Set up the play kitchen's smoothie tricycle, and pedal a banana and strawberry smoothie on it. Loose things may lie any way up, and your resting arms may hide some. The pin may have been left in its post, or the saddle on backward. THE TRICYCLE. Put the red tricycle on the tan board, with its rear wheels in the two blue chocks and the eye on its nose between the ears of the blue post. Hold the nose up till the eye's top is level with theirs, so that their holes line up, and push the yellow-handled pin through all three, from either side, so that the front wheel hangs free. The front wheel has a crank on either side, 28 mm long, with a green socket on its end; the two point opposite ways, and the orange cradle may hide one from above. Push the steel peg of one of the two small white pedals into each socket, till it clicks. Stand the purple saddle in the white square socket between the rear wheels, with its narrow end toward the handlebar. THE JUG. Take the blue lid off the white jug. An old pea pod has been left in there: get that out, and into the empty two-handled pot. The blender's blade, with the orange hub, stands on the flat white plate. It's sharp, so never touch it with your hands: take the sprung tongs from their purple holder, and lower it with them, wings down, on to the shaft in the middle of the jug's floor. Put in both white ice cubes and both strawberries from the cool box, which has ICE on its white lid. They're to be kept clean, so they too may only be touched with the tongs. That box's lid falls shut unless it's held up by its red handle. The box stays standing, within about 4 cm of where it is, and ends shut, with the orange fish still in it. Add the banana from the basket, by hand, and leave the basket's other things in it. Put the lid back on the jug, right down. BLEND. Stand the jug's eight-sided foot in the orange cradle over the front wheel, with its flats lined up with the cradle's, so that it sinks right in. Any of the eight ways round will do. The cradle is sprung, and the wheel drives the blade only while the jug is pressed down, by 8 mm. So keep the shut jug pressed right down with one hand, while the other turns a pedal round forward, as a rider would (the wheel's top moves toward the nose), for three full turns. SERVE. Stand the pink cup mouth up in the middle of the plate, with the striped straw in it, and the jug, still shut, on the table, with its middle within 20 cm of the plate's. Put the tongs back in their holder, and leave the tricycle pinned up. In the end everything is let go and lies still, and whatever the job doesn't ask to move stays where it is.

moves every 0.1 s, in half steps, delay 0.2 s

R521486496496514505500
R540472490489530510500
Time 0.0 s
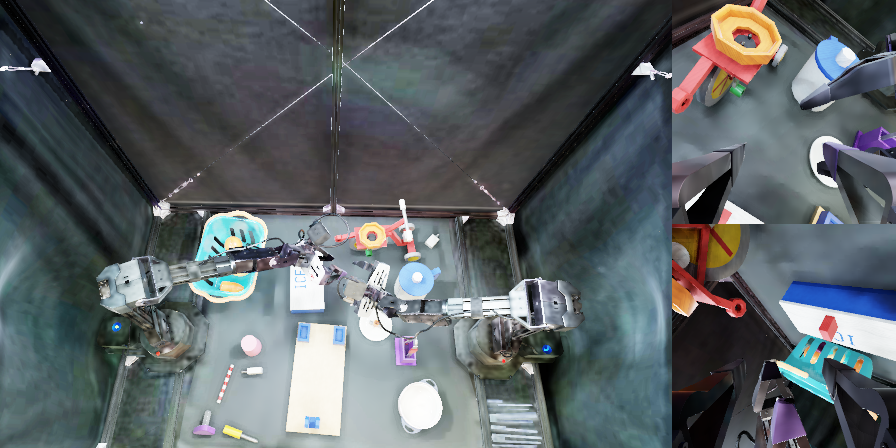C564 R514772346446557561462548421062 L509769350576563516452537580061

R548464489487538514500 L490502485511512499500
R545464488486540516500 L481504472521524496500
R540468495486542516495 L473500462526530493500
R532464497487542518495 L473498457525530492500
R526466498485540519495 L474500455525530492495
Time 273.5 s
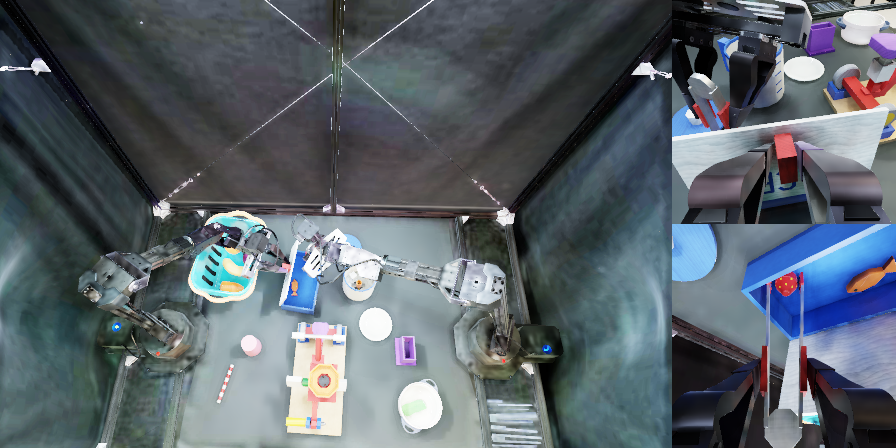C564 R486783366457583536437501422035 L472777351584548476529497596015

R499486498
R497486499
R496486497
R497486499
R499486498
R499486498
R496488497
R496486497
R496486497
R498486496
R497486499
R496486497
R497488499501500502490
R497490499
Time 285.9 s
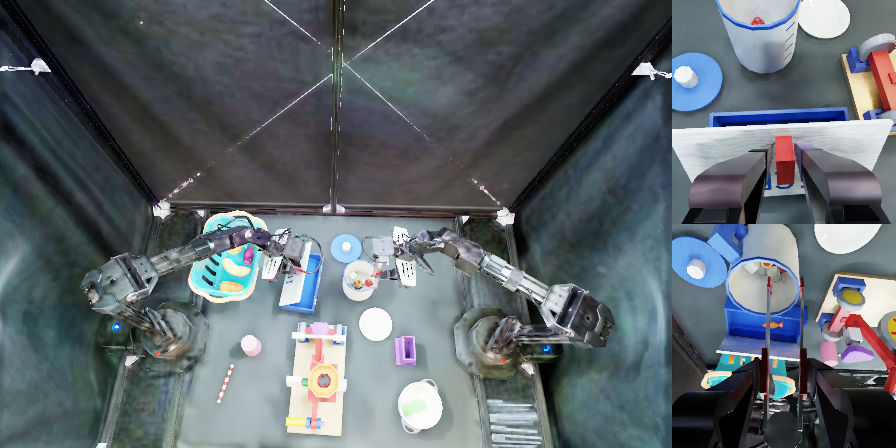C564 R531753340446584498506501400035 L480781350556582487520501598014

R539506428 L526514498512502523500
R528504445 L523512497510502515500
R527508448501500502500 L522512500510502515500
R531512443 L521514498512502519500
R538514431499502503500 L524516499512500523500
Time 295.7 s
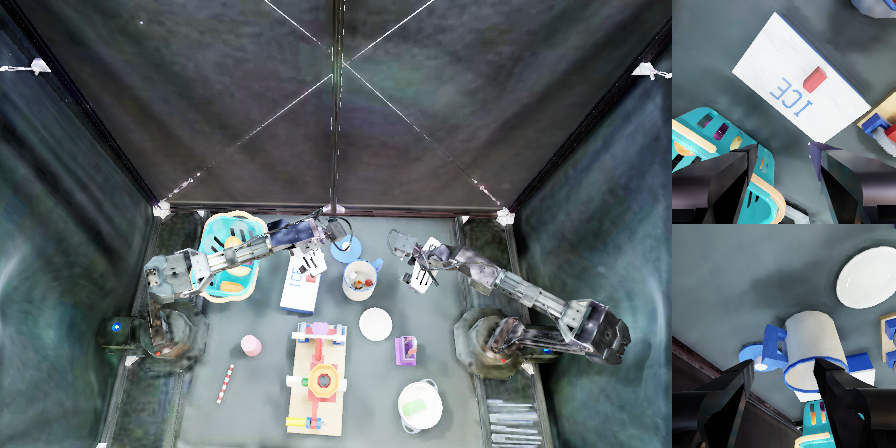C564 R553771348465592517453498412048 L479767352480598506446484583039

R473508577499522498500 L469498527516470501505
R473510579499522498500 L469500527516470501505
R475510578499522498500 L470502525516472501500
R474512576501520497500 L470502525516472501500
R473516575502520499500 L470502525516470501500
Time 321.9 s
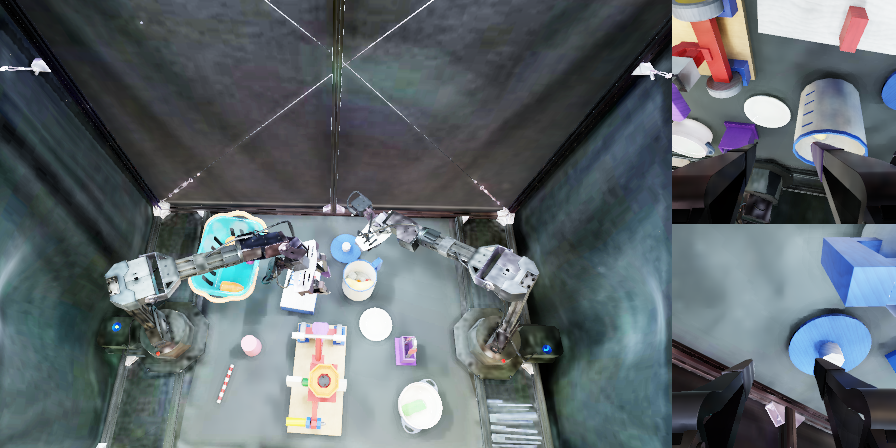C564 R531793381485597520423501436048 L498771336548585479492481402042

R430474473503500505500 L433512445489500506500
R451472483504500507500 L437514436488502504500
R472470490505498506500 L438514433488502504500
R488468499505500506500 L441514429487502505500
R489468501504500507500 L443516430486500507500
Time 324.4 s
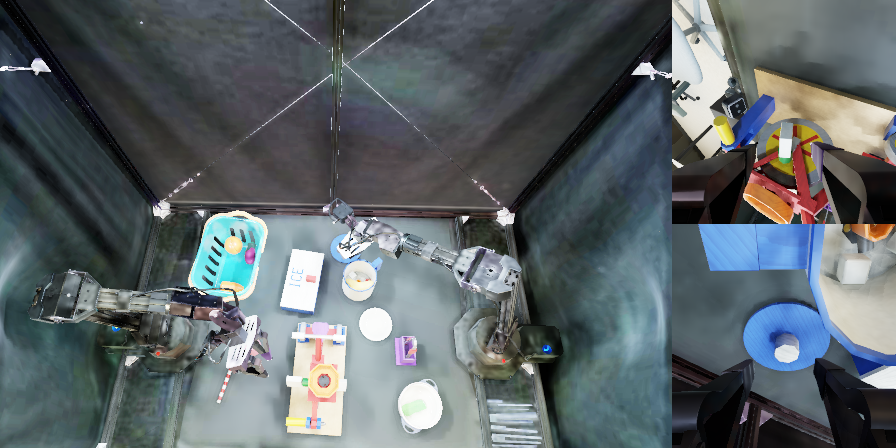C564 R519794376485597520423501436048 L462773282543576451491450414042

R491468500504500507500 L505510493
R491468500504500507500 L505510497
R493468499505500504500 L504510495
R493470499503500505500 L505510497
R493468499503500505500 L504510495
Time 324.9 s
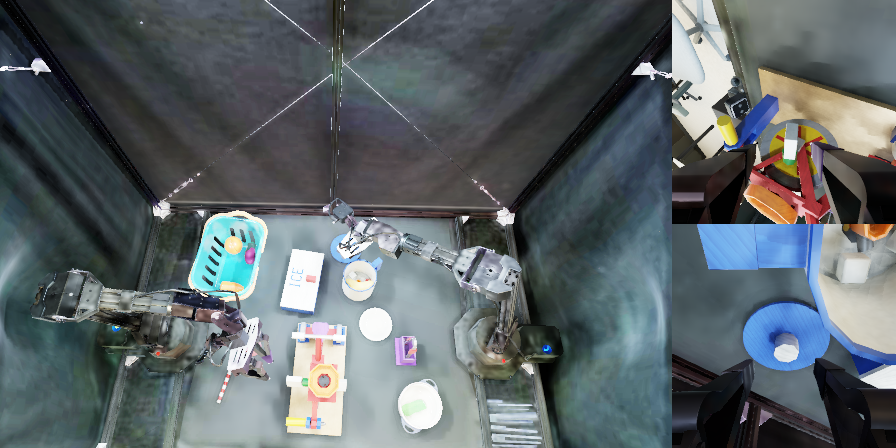C564 R519794376485597520423501436048 L463773280542576451491449414042

R491470500504500507500 L504510495
R491468500504500507500 L504510495
R491470500503500505500 L505510497
R493470499503500505500 L505510497
R493470499503500505500 L504510495
R493470499504500507500 L504510495
R491468500504500507500 L503510496
R492468502505500506500 L505510497
R494470501505500504500 L504510498
R493470499503500505500 L504510495
R492468497503500505500 L504510498
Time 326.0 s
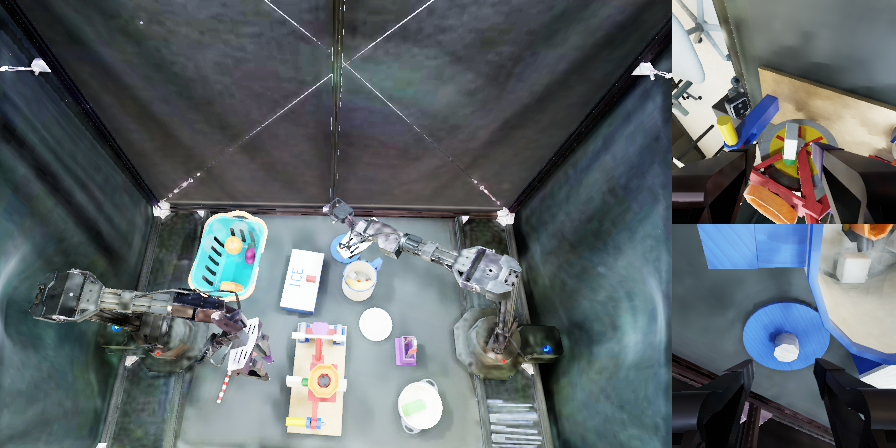C564 R519794376485597520423501436048 L463773280542576451491449414042

R491468500504500507500 L504510498
R491468500504500507500 L504508495
R491468500504500507500 L504510498
R493468499503500505500 L504510495
R493468499503500505500 L504510495
R484482513506500511500 L504510495
R475496526507502514500 L504510498
R474510527508502512500 L504510495
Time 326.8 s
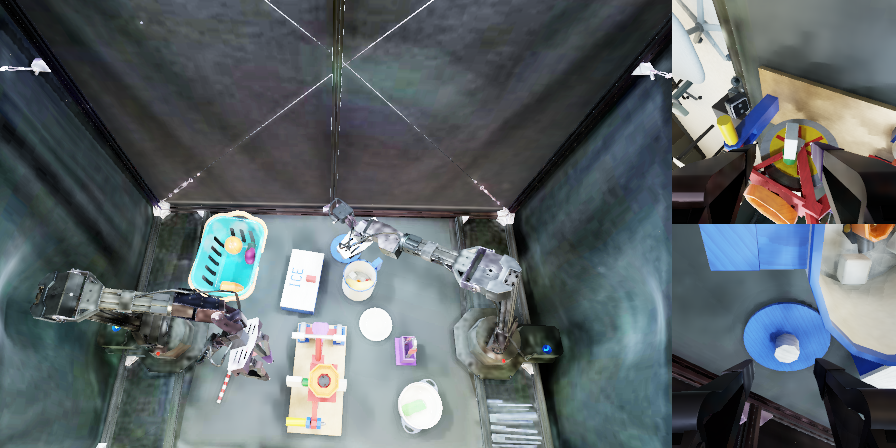C564 R519794376484597520423501436048 L463773280543576451491449414042

R481514524506502508500 L503506496
R482506518504502507500 L504506498
R483500515504502507500 L502506499
R486492516504502507500 L502506499
R485488515505502506500 L502506499
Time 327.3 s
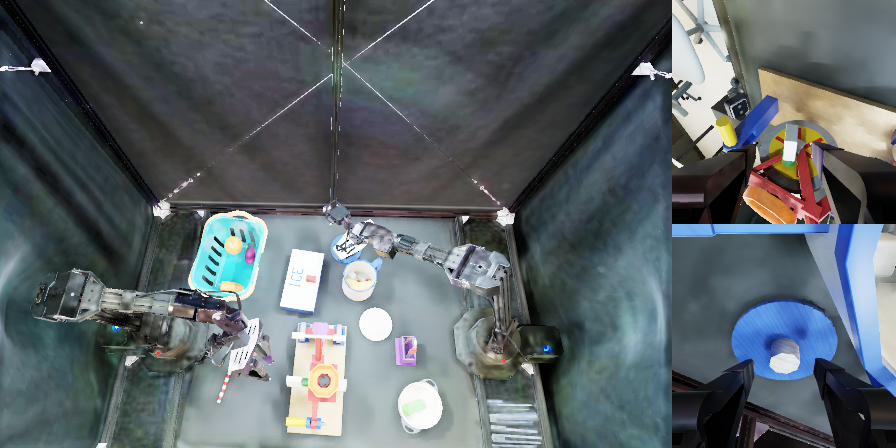C564 R515802379482596522423500436048 L463773280542576450492449414042

R487484514505502506500 L502506499
R485480515504502507500 L502506499
R486482512504500507500 L504506498
R488476511504502507500 L504506498
R489472510504502507500 L502506499
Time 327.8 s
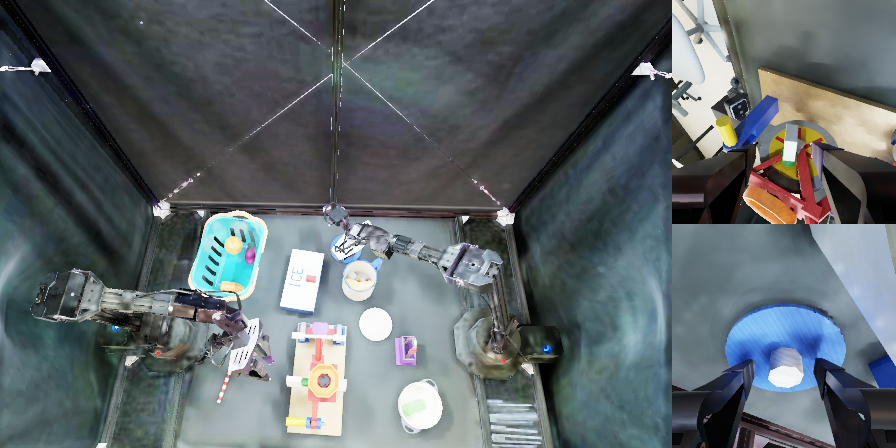C564 R515807380482596522423500436048 L463773280542576450492449414042

R488468508504500507500 L502506499
R490468507505500506500 L502506499
R494470501505498504500 L504506498
R491468500503500505460 L502506499
R492468502503500505460 L504504498
R494468501503500505465 L502506499
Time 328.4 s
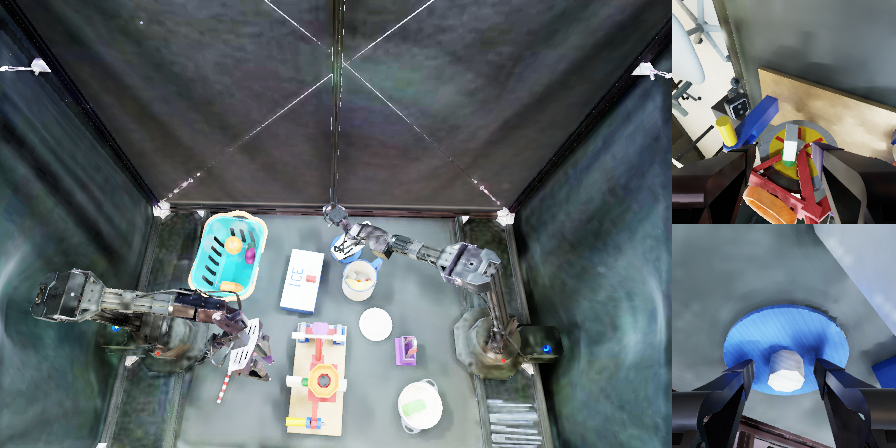C564 R514808381482596522423500436042 L463773280542576450492449414042

R492468502503500505475 L502506499
R492468502503500505475 L501506497
R494470501503500505475 L502506499
R492470502503500505490 L502506499
R494470501503500505490 L501508497
R494470501 L502506499
R492468502503500505490 L502506499
R492470502503500505490 L501506497
R492468502503500505490 L502506499
R492470502503500505490 L501506497
R492468502503500505490 L502506499
R494470501 L502508499
R492468502503500505490 L501508497
R494470501503500505490 L502506499
R492468502503500505490 L502506499
R494470501 L502506499
R492468502503500505490 L502506499
R494470501 L502506499
R492468502503500505490 L501506497
R494470501503500505490 L502506499
R493474504505500504490 L502506499
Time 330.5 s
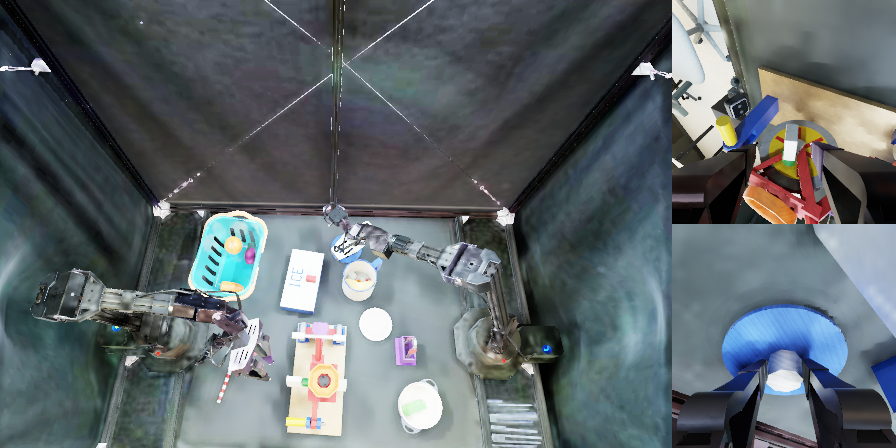C564 R514808381482596521423500436026 L463773280542576450492449414042

R494480501 L504506498
R495486503 L504506498
R494484501 L502506499
R494484501 L501506497
R494484501 L502506499
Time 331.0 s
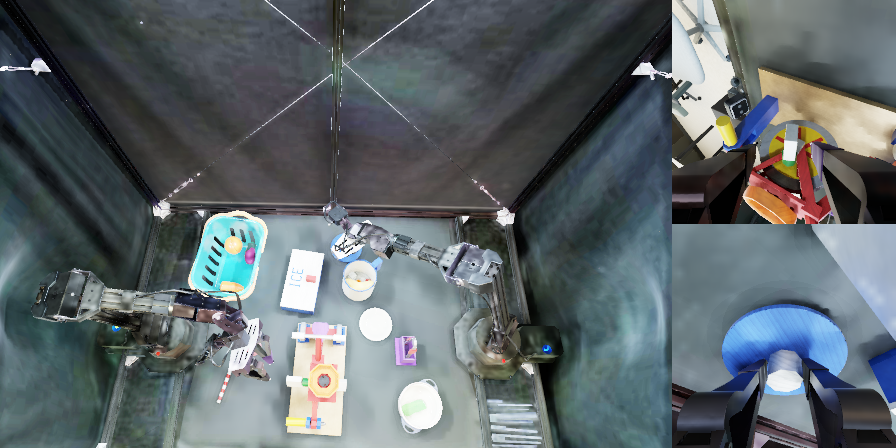C564 R514806381482596522423500436026 L463773280542576450492449414042

R494486501 L501506497
R494486501 L502506499
R494488501 L502508499
R496490500 L502506499
R495496498 L501506497
R497498499 L501508497
L502508499
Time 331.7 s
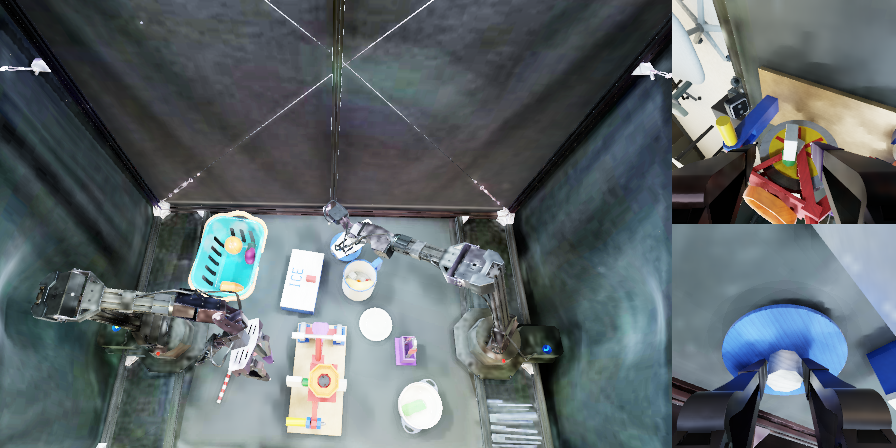C564 R514805381481595523423500436026 L463773280542576450492449414042

L501506497
L502508499
L502506499
L501508497
L502506499
L502506499
L502506499
L503506496
L502506499
R504482500499500498490 L502506499
R508464498497500495490 L501506497
R507424496 L501506497
R504392495499498498490 L501506497
R503372489499496498490 L502506499
R504364487500494500490 L501506497
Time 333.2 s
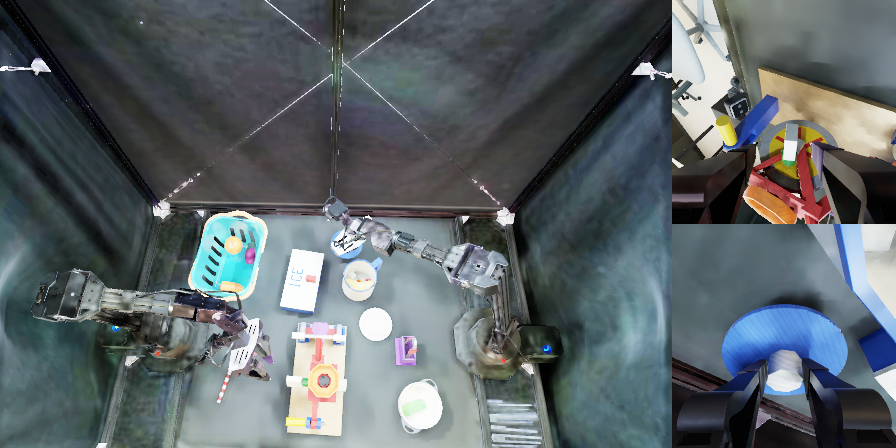C564 R514796381482596522423500437026 L463773280542576450492449414042

R504360482500494500490 L502506499
R502362478500494500490 L501506497
R503364476500492500490 L502508499
R503364471499490498490 L502506499
R505364466500488500490 L501508497
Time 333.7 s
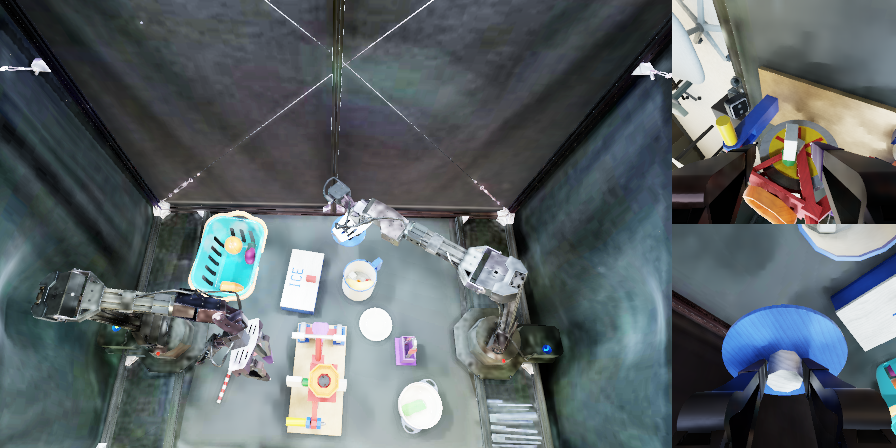C564 R514766378481596522425500434026 L463773280542576450492449414042

R507368458499488498490 L501506497
R512378440500482500490 L501506497
R517390424500476500490 L502506499
R520442417500474500490 L501506497
R523488418500474500490 L501506497
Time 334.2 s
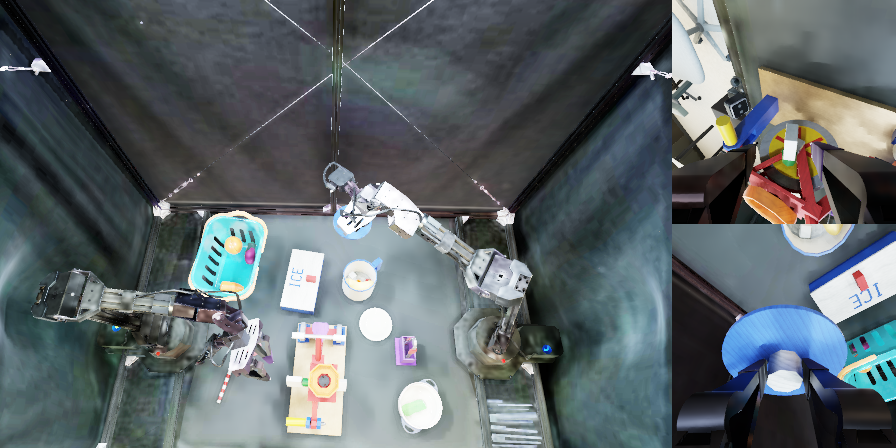C564 R516737369479596521431500427026 L463773280542576450492449414042

R522518430500478500490 L502506499
R515554451499484498490 L501506497
R513580468498488496490 L502506499
R509596478498490496490 L502506499
R507578483497492495490 L501506497
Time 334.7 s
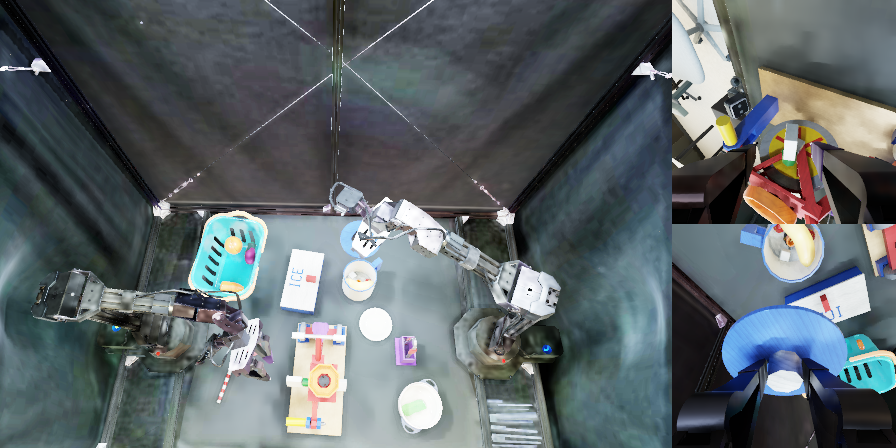C564 R520734354473595518443500418026 L463773280542576450492449414042

R506582486497494495490 L501508497
R507590487499496494490 L502506499
R504596487498496496490 L501506497
R505580488498496496490 L501508497
R504574491 L502506499
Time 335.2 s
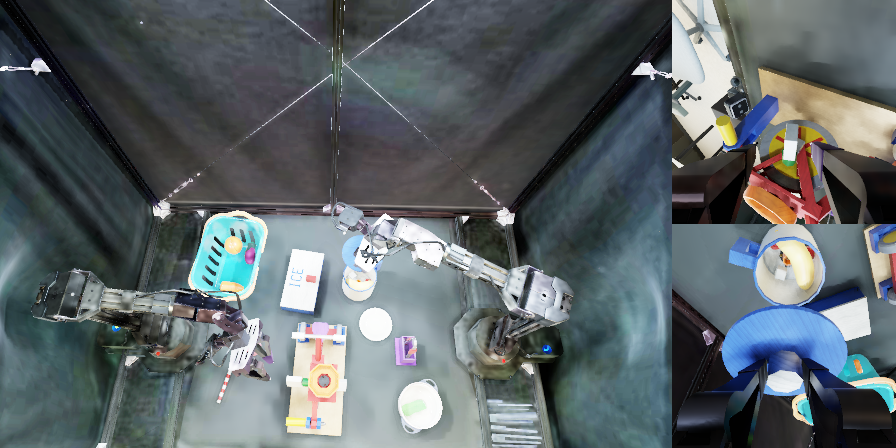C564 R521749351473595517447500415026 L463773280542576450492449414042

R505568493497498495490 L501508497
R503564494497496495490 L501506497
R504556495 L501506497
R504548495 L502506499
R506546495 L501506497
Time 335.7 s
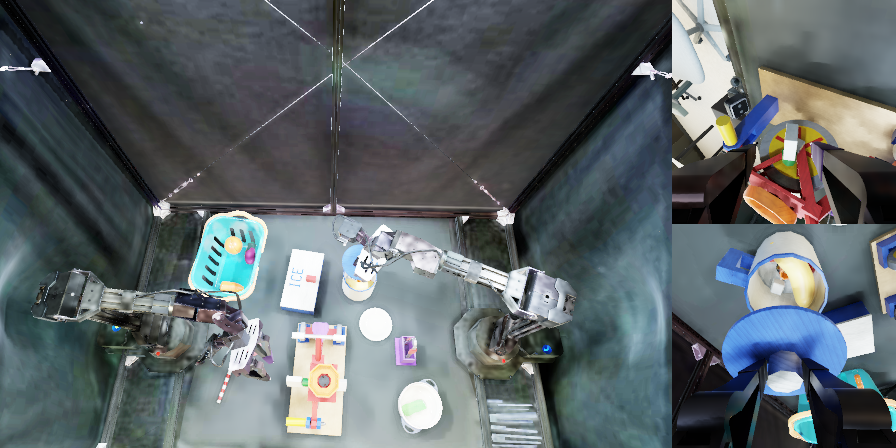C564 R521760350472595517448500414026 L463773280542576450492449414042

R504544495 L501508497
R503540494497498495490 L502506499
R504540495 L501506497
R504542495497498495490 L501508497
R506538495497498495490 L501508497
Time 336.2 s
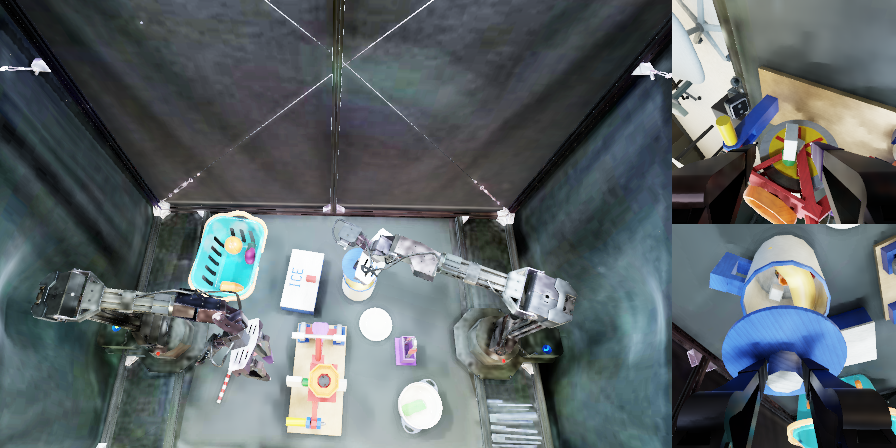C564 R521765349472594517449500414027 L463773280542576450492449414042

R504532495497498495490 L501506497
R505528497498498492490 L502506499
R504524495496500493490 L501506497
R504526495496500493490 L502506499
R505526497496500493490 L501506497
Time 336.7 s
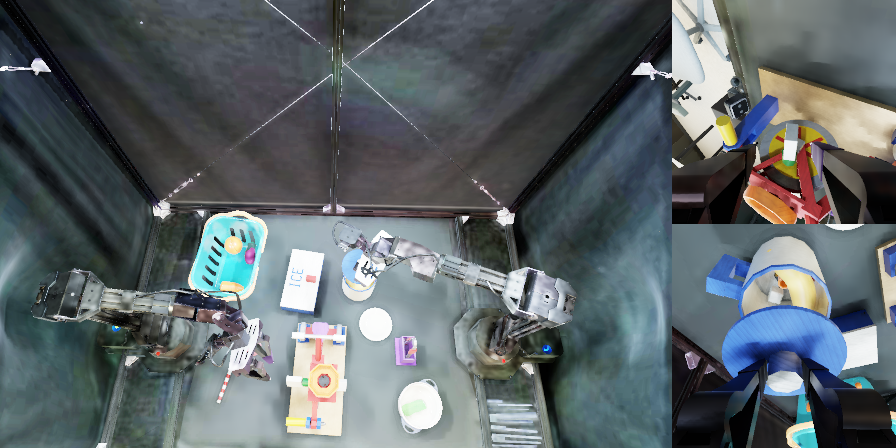C564 R522767349471594517449500414027 L463773280542576450492449414042

R505526497496500493490 L502506499
R505524497497500495490 L502506499
R504526498497500495490 L501506497
R505526497496500493490 L501508497
R505526497496500493490 L501508497
R505524497497500495490 L502506499
R505524497496500493490 L501506497
R505524497496498493490 L501506497
R505526497496500493490 L501506497
R504522498497500495490 L501508497
R504524498497500495490 L501506497
R505542497497500490490 L502508499
R509560495496500484490 L502506499
R509560495494500485490 L501508497
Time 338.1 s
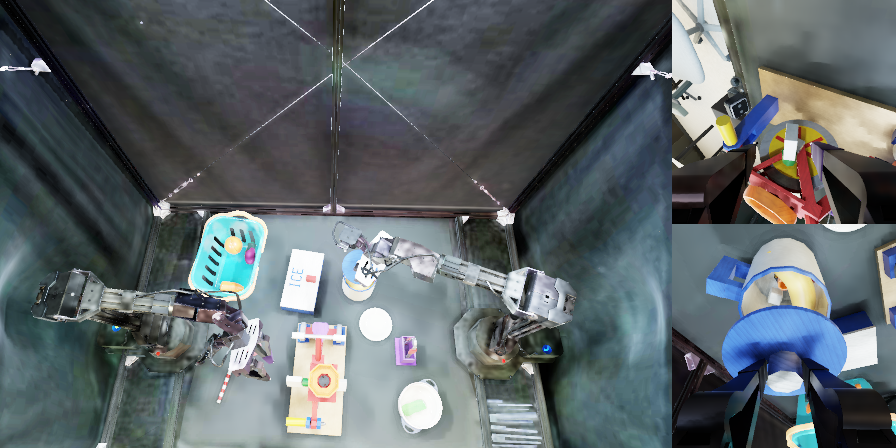C564 R522767349472594517449500414027 L463773280542576450492449414042

R508558494495500487490 L501508497
R511558494495500487490 L502506499
R509556495494500489490 L501508497
R508552494495500491490 L501508497
R508550498496500493490 L502506499
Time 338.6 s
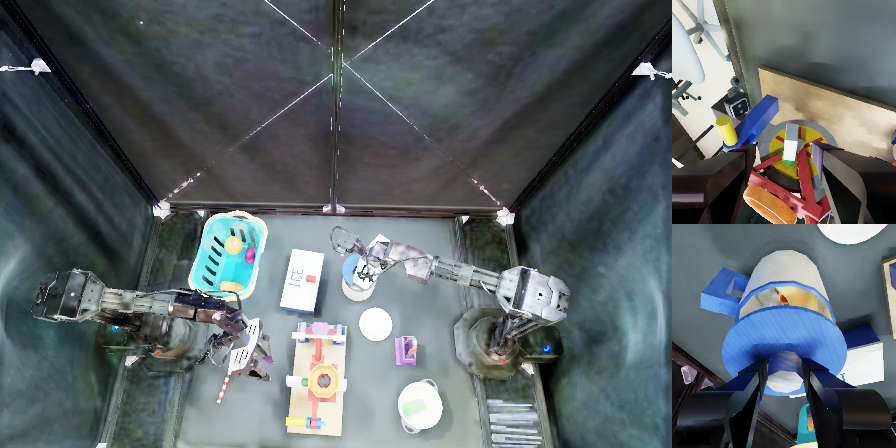C564 R522773349476596516449502414027 L463773280542576450492449414042

R510548497495500491490 L502506499
R508546498496502493490 L502508499
R508540498496502493490 L502506499
R508534498496500493490 L502506499
R507522496496500493490 L502506499
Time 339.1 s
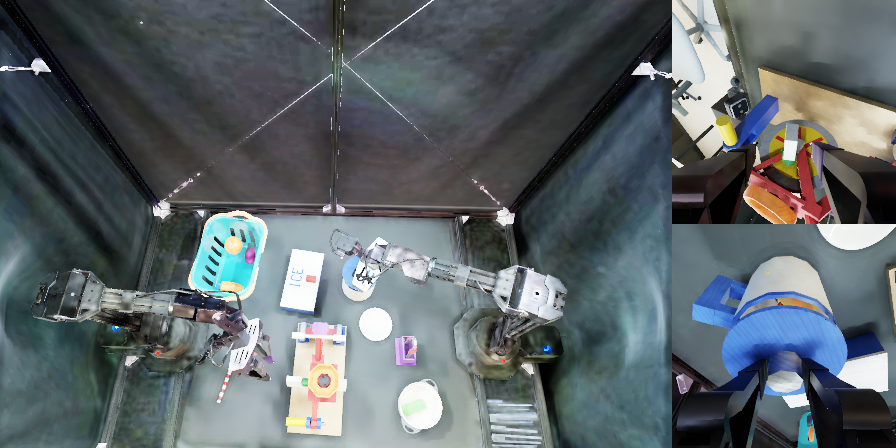C564 R522778349477596516449502414027 L463773280542576450492449414042

R505518497497500495490 L501506497
R504516498 L501506497
R504516498 L501506497
R504516498 L502506499
R504516498 L502506499
R504516498 L502506499
R504516498 L502506499
R504516498 L502506499
R504516498 L502506499
R504516498 L502508499
R502516499 L502506499
R504516498 L502508499
R502516499 L502506499
R503516501 L501506497
R504516498 L502506499
R502516499 L501508497
R504516498 L501506497
R504516500 L501506497
R502516499 L501508497
R505528497497498495490 L502508499
R506536495497498495490 L501506497
R509540495496498493490 L502508499
R509536495496498493490 L501506497
R510536497496500493490 L502508499
R507536496497500495490 L501506497
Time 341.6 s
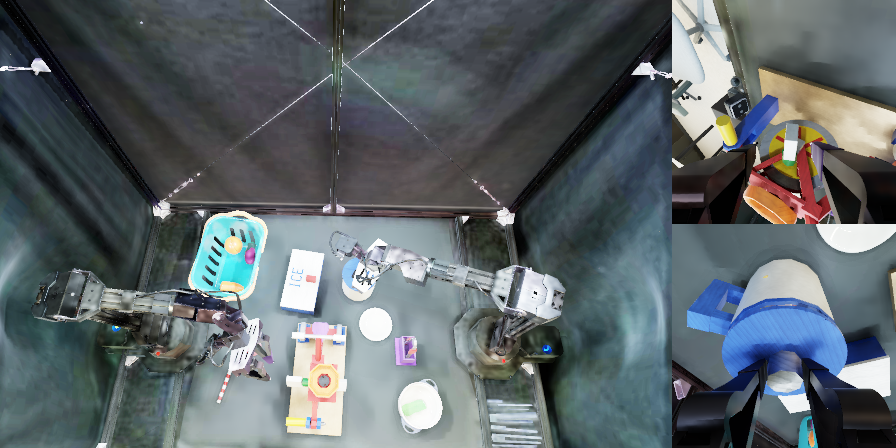C564 R522780348477596515449501414027 L463773280542576450492449414042

R507538496497500495490 L502508499
R507532496497498495490 L501506497
R510532497498500492490 L502508499
R509528500499500494490 L502506499
R507522501 L501506497
